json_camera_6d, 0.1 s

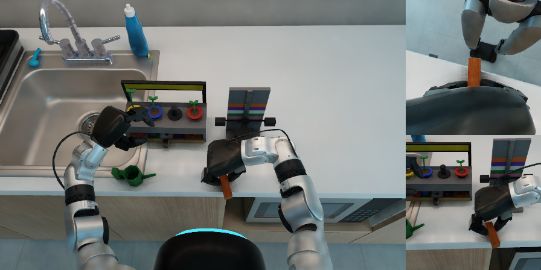R 55 117 748, 14 75 65, -97 24 -7, 19, tips -42 73 119, -37 98 115, -61 44 48. L -139 -7 722, 80 28 54, 50 -81 -31, 31, tips 39 69 122, 41 107 117, 60 45 47. Camera 722, -2 -51 -86
{"right": {"position": [0.055, 0.117, 0.748], "rotation": [0.211, 0.615, -0.759, -0.968, 0.241, -0.074], "gripper": 0.019, "thumb": [-0.042, 0.073, 0.119], "index": [-0.037, 0.098, 0.115], "middle": [-0.061, 0.044, 0.048]}, "left": {"position": [-0.139, -0.007, 0.722], "rotation": [-0.350, -0.509, 0.786, 0.495, -0.813, -0.306], "gripper": 0.031, "thumb": [0.039, 0.069, 0.122], "index": [0.041, 0.107, 0.117], "middle": [0.060, 0.045, 0.047]}}

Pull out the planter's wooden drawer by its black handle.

{"right": {"position": [0.041, 0.115, 0.726], "rotation": [0.052, 0.652, -0.757, -0.998, 0.070, -0.009], "gripper": 0.001, "thumb": [-0.042, 0.073, 0.120], "index": [-0.037, 0.098, 0.115], "middle": [-0.061, 0.044, 0.048]}, "left": {"position": [-0.133, -0.005, 0.734], "rotation": [-0.366, -0.641, 0.674, 0.621, -0.708, -0.336], "gripper": 0.028, "thumb": [0.039, 0.069, 0.122], "index": [0.041, 0.107, 0.117], "middle": [0.060, 0.045, 0.047]}}
